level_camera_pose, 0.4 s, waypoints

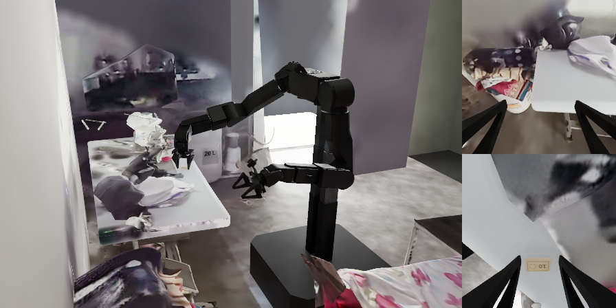R -247 783 1947, -2 100 0, -98 -2 21, 54. L 35 706 1493, -88 35 -33, -35 2 94, 99. Camera 798, 0 34 94, 100 0 0
R438696737498600500402498521054 L509677623412535467465502594099

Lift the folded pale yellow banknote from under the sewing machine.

R439697737499600501402499521026
